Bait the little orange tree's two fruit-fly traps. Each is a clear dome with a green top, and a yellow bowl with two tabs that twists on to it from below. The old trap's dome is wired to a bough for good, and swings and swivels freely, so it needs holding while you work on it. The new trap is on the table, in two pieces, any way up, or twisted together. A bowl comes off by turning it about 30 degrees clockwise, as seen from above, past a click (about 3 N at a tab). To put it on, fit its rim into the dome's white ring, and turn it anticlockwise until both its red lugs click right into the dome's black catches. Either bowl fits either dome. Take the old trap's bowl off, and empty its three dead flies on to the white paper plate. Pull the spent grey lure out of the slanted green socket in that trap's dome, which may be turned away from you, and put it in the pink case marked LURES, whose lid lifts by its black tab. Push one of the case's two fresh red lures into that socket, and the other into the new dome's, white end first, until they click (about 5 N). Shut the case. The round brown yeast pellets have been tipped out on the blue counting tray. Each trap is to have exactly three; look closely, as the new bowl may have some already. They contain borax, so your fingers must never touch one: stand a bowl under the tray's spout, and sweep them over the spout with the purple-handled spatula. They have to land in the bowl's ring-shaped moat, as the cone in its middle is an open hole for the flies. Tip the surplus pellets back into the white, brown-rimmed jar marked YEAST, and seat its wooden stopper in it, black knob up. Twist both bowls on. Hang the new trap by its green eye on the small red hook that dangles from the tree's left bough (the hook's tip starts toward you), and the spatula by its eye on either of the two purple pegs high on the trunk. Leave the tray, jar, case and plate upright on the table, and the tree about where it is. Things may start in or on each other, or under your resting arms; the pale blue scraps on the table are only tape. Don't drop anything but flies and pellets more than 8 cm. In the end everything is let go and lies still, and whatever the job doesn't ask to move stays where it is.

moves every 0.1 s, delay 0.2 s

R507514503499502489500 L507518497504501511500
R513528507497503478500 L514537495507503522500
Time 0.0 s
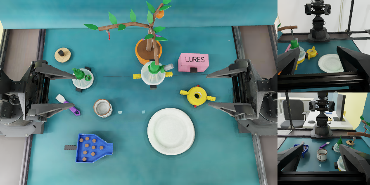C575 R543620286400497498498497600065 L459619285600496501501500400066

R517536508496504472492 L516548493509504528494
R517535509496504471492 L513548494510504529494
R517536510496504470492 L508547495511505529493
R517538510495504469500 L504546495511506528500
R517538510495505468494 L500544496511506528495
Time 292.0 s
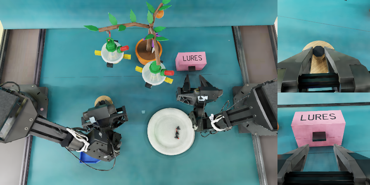C575 R555685320500525597600502500044 L466678292476550583596501527018

L498504500
L499504500
L499503500
L499503501
L499502501
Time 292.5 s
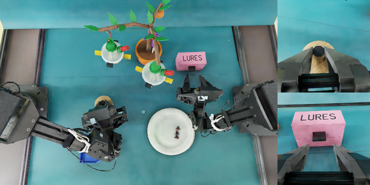C575 R555685320500525597600502500044 L466678292476548584596501527018

L499503500
L499502500
L499502501
L499503501
L499502501
L499502501
L499502501
R500496486 L499502500500500500523
R500492471 L498502500500500500523
R497491463 L499501500500500500518
R496490463
R497492474 L503492488
R497494482 L506485477
R497496490 L509480466
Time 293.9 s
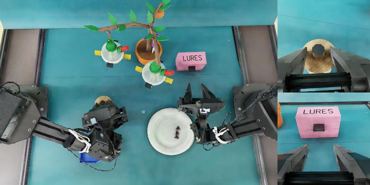C575 R555683308499524597600500500044 L465679292475549583596501528040

R497497494 L510479463
R497497497 L509482470
R497497498 L508486477
R498498498 L505491487
R498499499 L503494494
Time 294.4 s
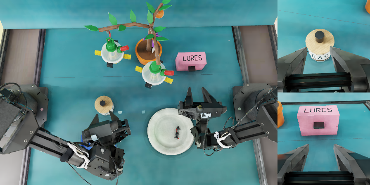C575 R555682306500524597600501500044 L468672279475549584596501527040

L502496497
L503497497
L503497498
L502497498
L502498498
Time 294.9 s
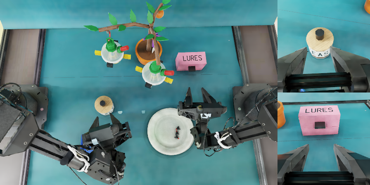C575 R555682306500525597600502500044 L469671278475549584596501528040

L502498499
hold
hold
hold
hold
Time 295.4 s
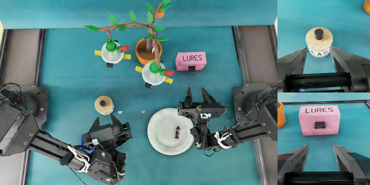C575 R554682306500525597600502500044 L469671278475549584596501528040

hold
hold
hold
hold
hold
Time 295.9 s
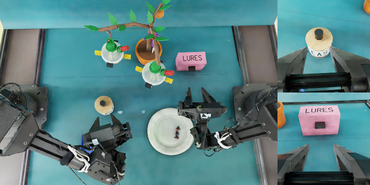C575 R554682306500525597600502500044 L469671278475549584596501528040

hold
hold
hold
hold
hold
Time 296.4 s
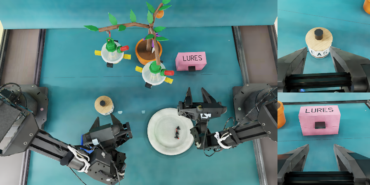C575 R554682306500525597600502500044 L469671278475549584596501527040

done
